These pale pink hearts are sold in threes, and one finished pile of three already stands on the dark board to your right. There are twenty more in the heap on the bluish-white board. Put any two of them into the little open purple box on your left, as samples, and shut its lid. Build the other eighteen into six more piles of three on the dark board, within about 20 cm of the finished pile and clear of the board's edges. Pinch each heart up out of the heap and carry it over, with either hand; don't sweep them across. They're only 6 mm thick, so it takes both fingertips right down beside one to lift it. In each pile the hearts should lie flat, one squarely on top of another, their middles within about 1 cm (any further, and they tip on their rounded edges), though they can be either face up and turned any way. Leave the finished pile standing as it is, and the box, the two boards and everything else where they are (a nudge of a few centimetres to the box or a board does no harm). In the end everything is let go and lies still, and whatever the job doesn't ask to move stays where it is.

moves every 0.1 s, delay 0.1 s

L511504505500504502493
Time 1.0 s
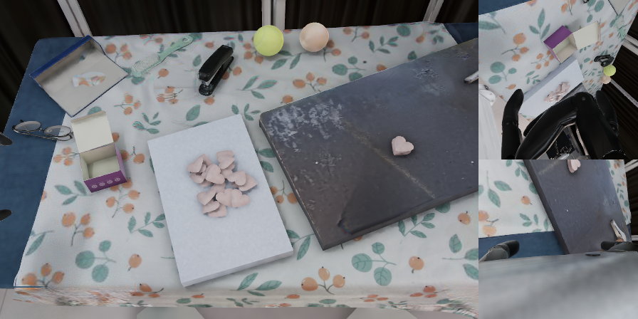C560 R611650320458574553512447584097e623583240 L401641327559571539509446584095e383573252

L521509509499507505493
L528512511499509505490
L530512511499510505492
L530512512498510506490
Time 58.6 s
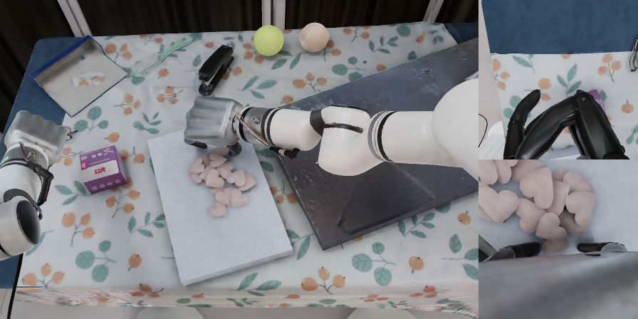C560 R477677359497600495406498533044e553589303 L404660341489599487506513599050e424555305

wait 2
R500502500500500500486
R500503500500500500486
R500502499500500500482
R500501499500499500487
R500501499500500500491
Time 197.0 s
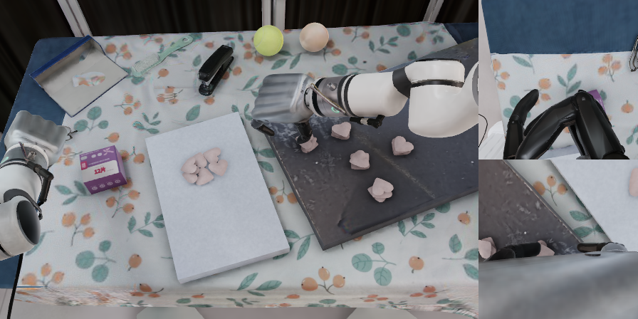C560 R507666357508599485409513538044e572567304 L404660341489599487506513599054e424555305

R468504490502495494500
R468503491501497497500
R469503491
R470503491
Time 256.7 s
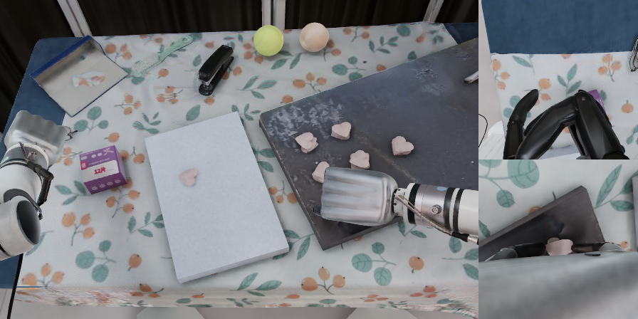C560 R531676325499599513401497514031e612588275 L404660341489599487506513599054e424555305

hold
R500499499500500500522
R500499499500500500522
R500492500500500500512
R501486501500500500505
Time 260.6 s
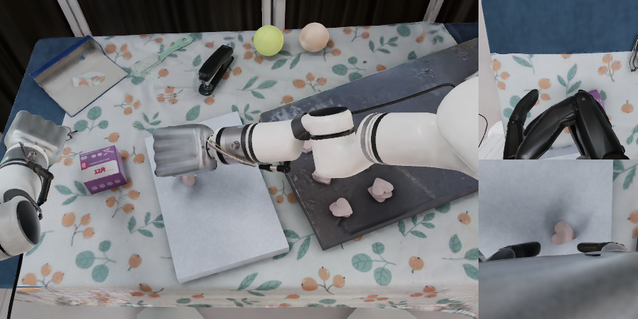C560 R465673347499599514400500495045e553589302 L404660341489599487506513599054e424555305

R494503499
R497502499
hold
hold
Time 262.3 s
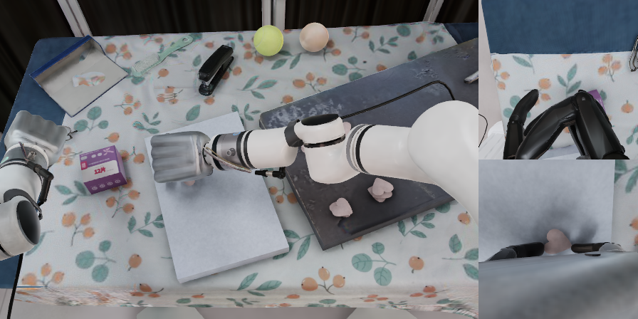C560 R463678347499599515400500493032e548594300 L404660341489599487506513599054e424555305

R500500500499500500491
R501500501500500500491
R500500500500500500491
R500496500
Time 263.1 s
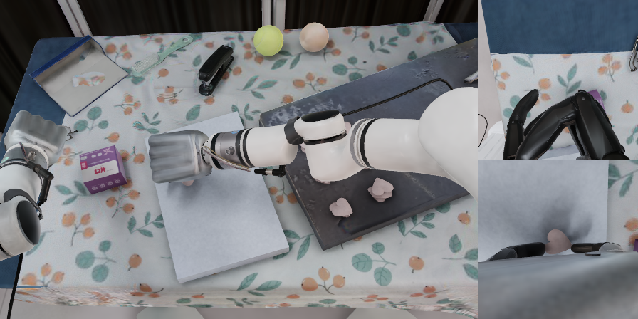C560 R463674345499599514400500492031e550591302 L404660341489599487506513599054e424555305

R500493504
hold
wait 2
R513497498
R525493495
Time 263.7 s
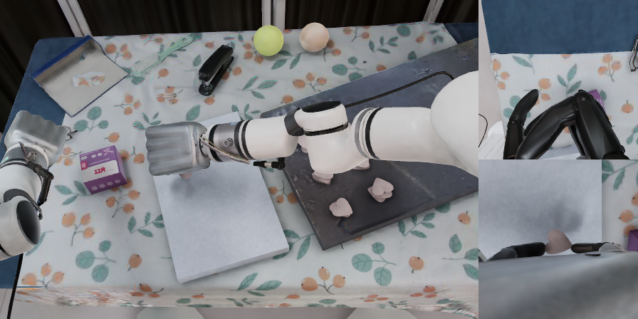C560 R464670345499599515400500492031e553587303 L404660341489599487506513599054e424555305

R534493496
R536495496
R536499495
R536499495
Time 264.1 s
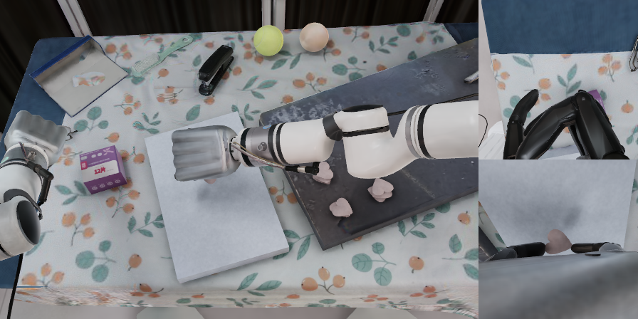C560 R476668342499599515400500492031e567584303 L404660341489599487506513599054e424555305

R536500494
R536500494500502500490
R536500494501505501490
R536500494501509502490
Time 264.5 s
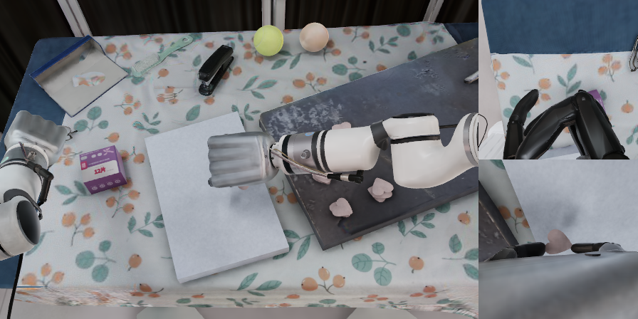C560 R490668338499599515400500494031e581584300 L404660341489599487506513599054e424555305

R537501493500510503490
R537501493500510502490
R537501494500510502490
R536501494500510502490
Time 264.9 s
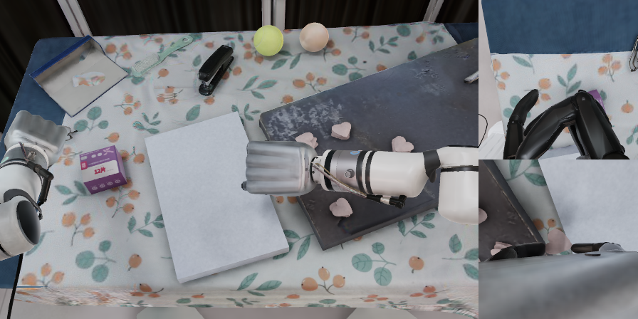C560 R504668334498599517400496506031e598591288 L404660341489599487506513599054e424555305

R537502493500510502490
R536501492500510502490
R534502494501508502490
R529503495501505501490
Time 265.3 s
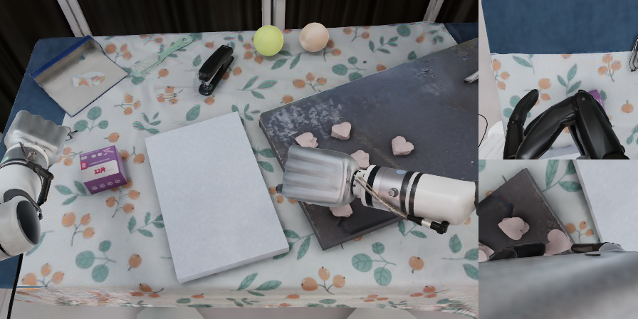C560 R519668331497598518402493519031e609595274 L404660341489599487506513599054e424555305

R523503495500503500490
R516505495
R512508497
R511508498
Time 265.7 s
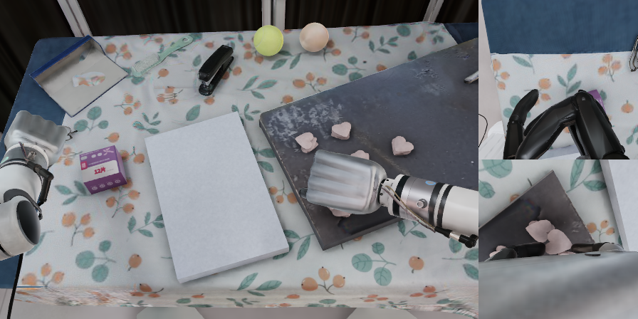C560 R527670329497598518403493522031e613594269 L404660341489599487506513599054e424555305

R509506498
R507505498
R505506499
R504507500
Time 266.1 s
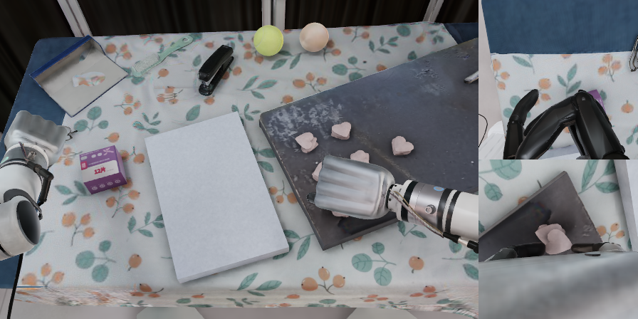C560 R530672328497598518403493522031e614594268 L404660341489599487506513599054e424555305

R502507499
R500504499500500501514
R500502499500500501506
hold
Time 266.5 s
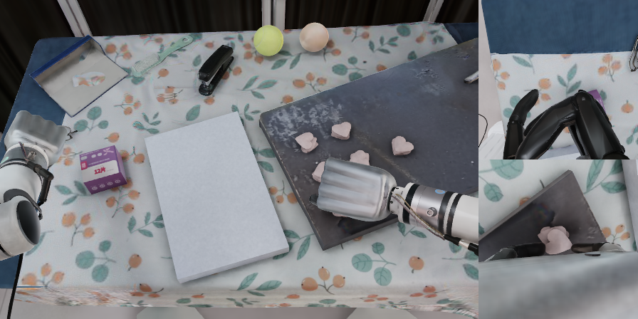C560 R530674328496598518403492523031e613595268 L404660341489599487506513599054e424555305

hold
hold
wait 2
R500499500500500500523
R500498500500500500523
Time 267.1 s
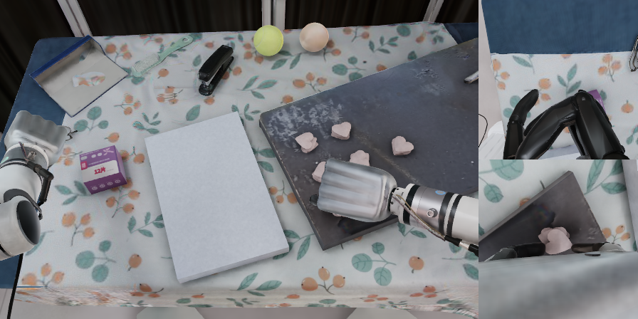C560 R530674328496598518403492523034e613595268 L404660341489599487506513599054e424555305

R500498500500500500511
hold
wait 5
R501490500
R501480501
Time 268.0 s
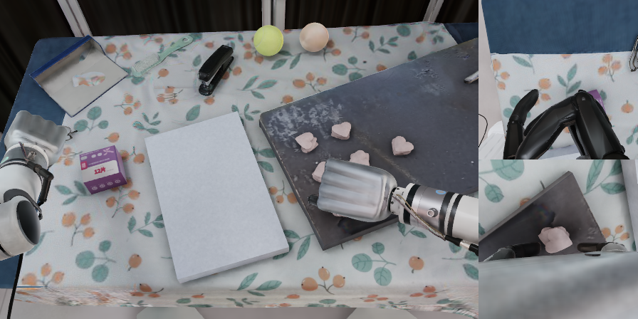C560 R530673328496598518403492522044e614593268 L404660341489599487506513599054e424555305

R505473505
R509470508
R512469513
R513470515
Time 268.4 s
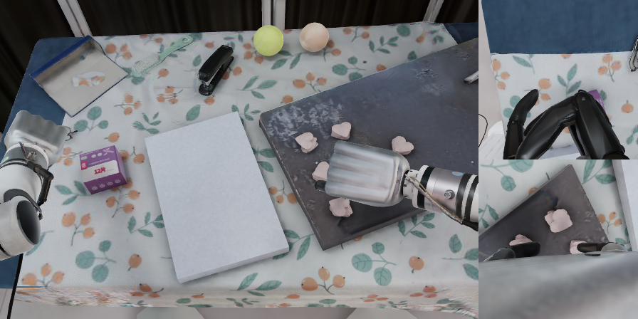C560 R533662330496598517403492523044e616584268 L404660341489599487506513599054e424555305

R513475514
R511479512
R507489507
R502496503
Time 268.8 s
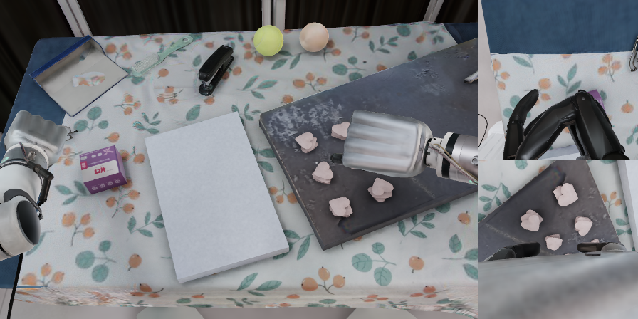C560 R538652335496598518403492523044e617573271 L404660341489599487506513599054e424555305

hold
hold
hold
hold
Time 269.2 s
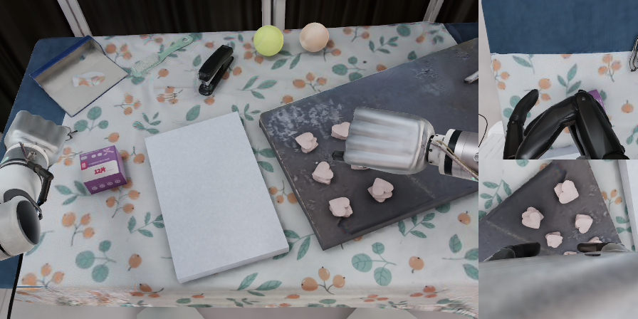C560 R538652335496598518403492523044e616572271 L404660341489599487506513599054e424555305

hold
hold
hold
hold
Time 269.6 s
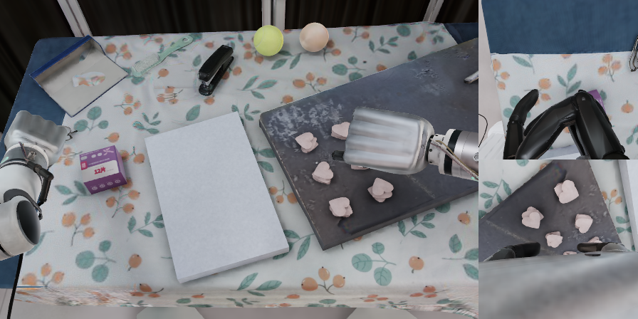C560 R538652335496598518403492523044e616571271 L404660341489599487506513599054e424555305

hold
hold
hold
hold
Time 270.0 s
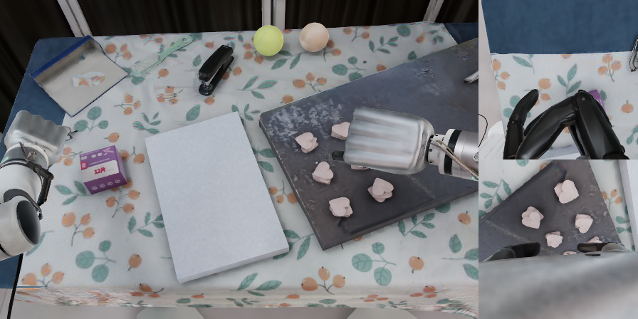C560 R538652335496598518403492523045e616571271 L404660341489599487506513599054e424555305

done
